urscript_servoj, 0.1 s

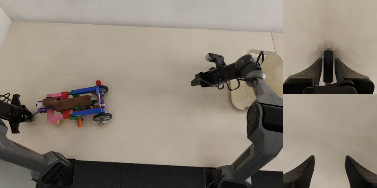R joints -8 112 -73 38 60 -37, 373 -226 91, 7 51 -86, 17 -85 -49, 52. L joints 49 110 -56 -13 51 -43, 201 496 24, 4 -21 -98, 97 25 -1, 21. Camera -3 0 878, 37 2 -93, 6 -100 0
servoj([-0.1331, 1.9585, -1.2682, 0.6647, 1.0554, -0.6478]) # right
rq_move(117) # right
servoj([0.8543, 1.9218, -0.9810, -0.2284, 0.8860, -0.7476]) # left
rq_move(197) # left

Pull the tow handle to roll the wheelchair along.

rq_move(118) # right
servoj([0.8534, 1.9207, -0.9841, -0.2275, 0.8907, -0.7480]) # left
rq_move(170) # left
